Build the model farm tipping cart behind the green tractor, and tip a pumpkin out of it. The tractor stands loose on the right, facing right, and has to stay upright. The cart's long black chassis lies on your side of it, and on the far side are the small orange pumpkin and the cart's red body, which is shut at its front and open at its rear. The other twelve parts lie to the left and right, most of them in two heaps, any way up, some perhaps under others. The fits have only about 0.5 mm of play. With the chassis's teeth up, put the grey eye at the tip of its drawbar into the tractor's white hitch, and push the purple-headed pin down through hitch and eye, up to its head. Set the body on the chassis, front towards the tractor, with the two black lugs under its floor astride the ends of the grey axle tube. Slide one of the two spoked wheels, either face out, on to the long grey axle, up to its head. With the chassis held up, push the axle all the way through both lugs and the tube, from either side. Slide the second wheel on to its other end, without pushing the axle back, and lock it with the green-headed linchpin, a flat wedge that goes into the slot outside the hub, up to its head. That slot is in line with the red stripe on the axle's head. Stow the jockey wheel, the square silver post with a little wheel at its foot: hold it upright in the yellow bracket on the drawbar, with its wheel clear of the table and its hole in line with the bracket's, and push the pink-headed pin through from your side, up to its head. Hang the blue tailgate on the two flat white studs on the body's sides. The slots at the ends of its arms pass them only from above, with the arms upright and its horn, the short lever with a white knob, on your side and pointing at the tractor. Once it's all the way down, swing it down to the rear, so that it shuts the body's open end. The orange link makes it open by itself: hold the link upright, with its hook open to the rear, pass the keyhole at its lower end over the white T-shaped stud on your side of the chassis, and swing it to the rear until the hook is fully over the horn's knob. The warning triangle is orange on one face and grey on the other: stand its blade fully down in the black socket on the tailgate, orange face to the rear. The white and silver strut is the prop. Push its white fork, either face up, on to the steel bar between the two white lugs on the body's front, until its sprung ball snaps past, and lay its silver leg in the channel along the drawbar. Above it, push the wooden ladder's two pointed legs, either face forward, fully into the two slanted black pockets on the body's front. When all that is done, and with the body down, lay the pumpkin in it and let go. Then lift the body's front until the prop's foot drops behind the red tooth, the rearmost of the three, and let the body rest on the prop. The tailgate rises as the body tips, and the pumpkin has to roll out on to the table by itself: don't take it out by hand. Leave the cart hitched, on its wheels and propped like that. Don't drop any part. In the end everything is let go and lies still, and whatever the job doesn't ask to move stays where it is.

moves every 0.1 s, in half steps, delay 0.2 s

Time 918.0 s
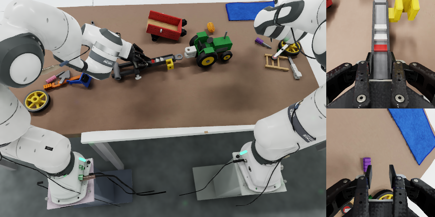C563 R628698464503585552555455570033e610587334 L487717422568572516521501402033e410593333

L510482505499492492490
L510482505499494492490
L508484503500496494490
L504486500
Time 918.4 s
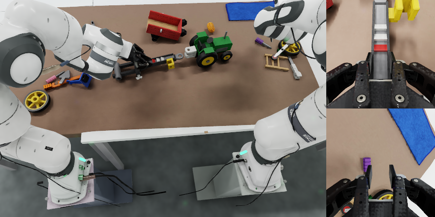C563 R628698464503585552555455570033e610587334 L487716423569571517523500403033e410593334

L502490498
L498492496
L498494496
L496494496
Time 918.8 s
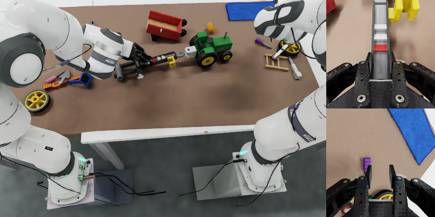C563 R628698464503585552555455570033e610587334 L488715423570570517525500403033e410593334

L496494496
L496494496
L496494496
L496496496
L496498496
L496500496
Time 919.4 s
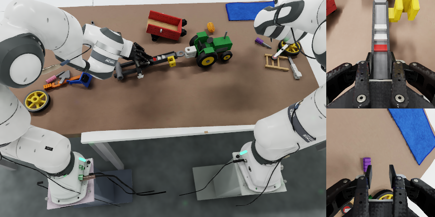C563 R628698464503585552555455570033e610587334 L489714423570569518524500403033e410593333

L494502496
L494504496
L494502496
L496502498
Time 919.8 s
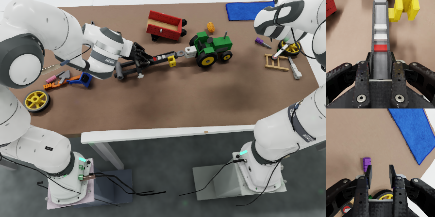C563 R628698464503585552555455570033e610587334 L489714423570569518524500403033e410593333

hold
hold
hold
hold
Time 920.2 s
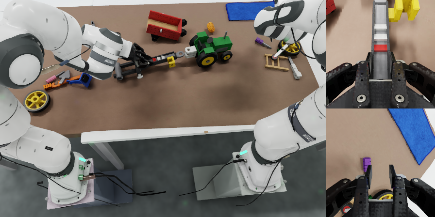C563 R628698464503585552555455570033e610587334 L488714422570569517524500403033e410593333

hold
L502500500500498500490
L502500498
L502502496498498502490
L502502496
L502502496
L502502496
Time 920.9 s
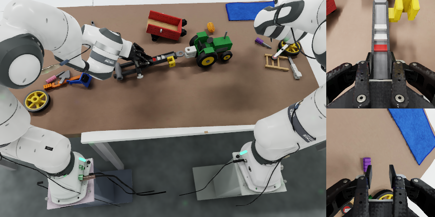C563 R628698464503585552555455570033e610587334 L488714422570569518524500403033e410593333

L502502496
L502502496
L502502496
hold
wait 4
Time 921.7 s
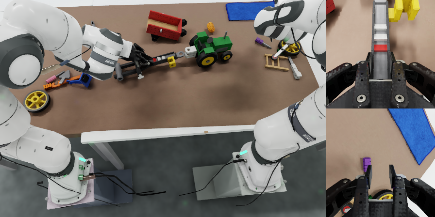C563 R628698464503585552555455570033e610587334 L488715422570569518525499403033e410593333

hold
hold
hold
hold
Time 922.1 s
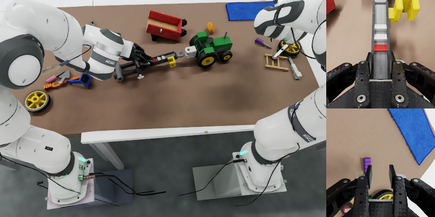C563 R628698464503585552555455570033e610587334 L488715422570570518525499403033e410593333

hold
hold
L502500502
L504500502
